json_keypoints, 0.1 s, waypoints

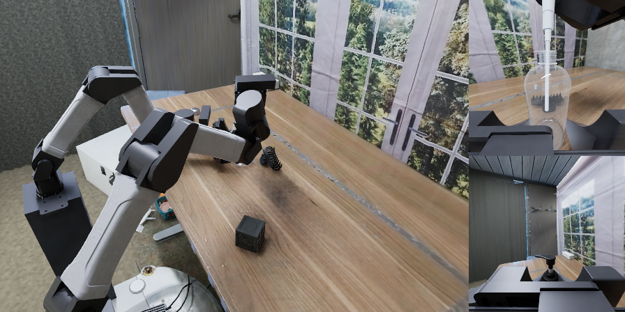R 551 87 229, 37 89 26, 93 -38 0, 27. L 548 96 36, 85 -53 0, -53 -85 0, 66. Camera 97 -627 603, 42 71 -56, 86 -51 0
{"right": {"points": [507.4, -20.7, 198.2, 529.5, 95.5, 229.3, 573.1, 77.7, 229.2]}, "left": {"points": [446.4, 160.1, 36.0, 525.0, 59.8, 35.3, 570.8, 132.2, 35.7]}}

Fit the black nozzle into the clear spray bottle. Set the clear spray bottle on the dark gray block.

{"right": {"points": [504.9, -19.4, 189.4, 536.6, 93.5, 218.8, 563.7, 82.1, 218.7]}, "left": {"points": [445.5, 159.3, 34.5, 527.3, 63.6, 34.1, 567.6, 128.5, 34.7]}}
